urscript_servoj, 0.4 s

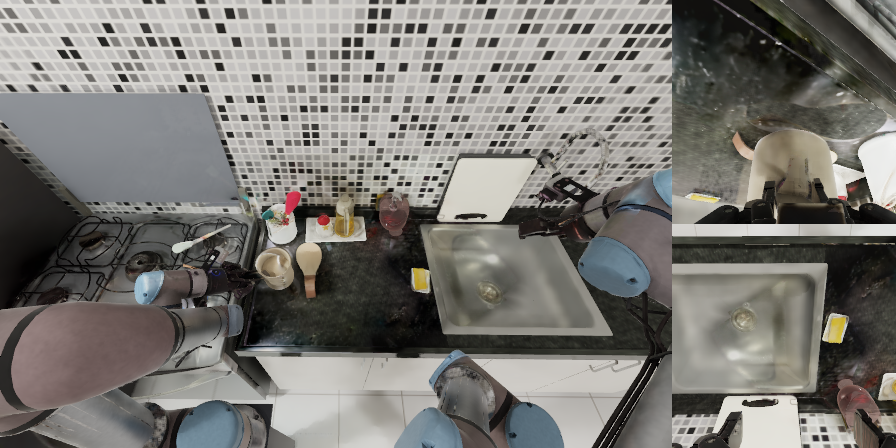R joints 45 -126 111 -95 -71 -41, 373 -397 451, 45 0 -89, 0 100 1, 87. L joints 97 -82 147 -185 -131 51, 414 340 159, 46 -61 -64, 81 59 1, 32. Camera -49 71 1006, 63 1 -78, 1 -100 0
servoj([0.7822, -2.1967, 1.9458, -1.6516, -1.2469, -0.7212]) # right
rq_move(1) # right
servoj([1.6997, -1.4305, 2.5627, -3.2242, -2.2935, 0.8881]) # left
rq_move(162) # left

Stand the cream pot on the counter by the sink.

servoj([1.6992, -1.4062, 2.5658, -3.2484, -2.2925, 0.8884]) # left
rq_move(255) # left
